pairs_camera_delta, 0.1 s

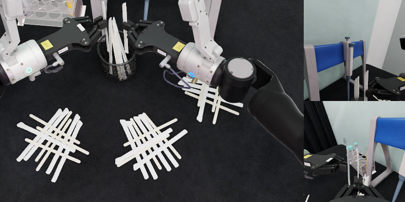R -52 -161 795, -82 -48 30, 57 -68 47, 1. L -103 -164 789, 81 -49 33, 59 68 -44, 7. Camera 855, 2 -38 -93

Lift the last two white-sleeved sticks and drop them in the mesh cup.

R: position x=+0 y=+7 z=+10 rotation rx=-0.2 ry=+0.2 rz=-0.2 grip=-1 | L: position x=+1 y=+8 z=+9 rotation rx=-0.1 ry=-0.1 rz=+0.4 grip=-7
